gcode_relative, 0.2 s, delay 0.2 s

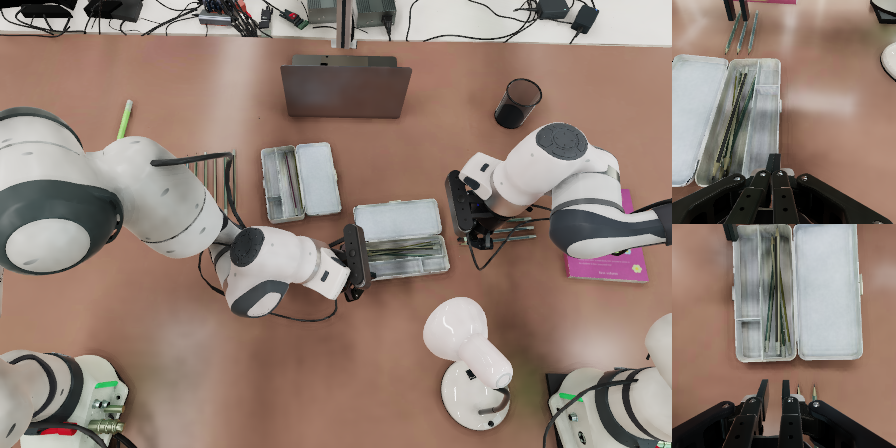R 338 -264 93, -2 16 -99, 99 12 0, 17. L 252 -65 39, 9 -66 -75, -99 -13 -1, 0. Camera -23 14 965, 39 0 -92, 3 -100 1

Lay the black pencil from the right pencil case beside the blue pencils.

T1 G91 G1 X-3.6 Y25.1 Z-0.7 A-0.7 B-0.4 C-0.2 S16.4
T2 G91 G1 X0.0 Y0.0 Z0.0 A0.0 B0.0 C0.0 S0.3
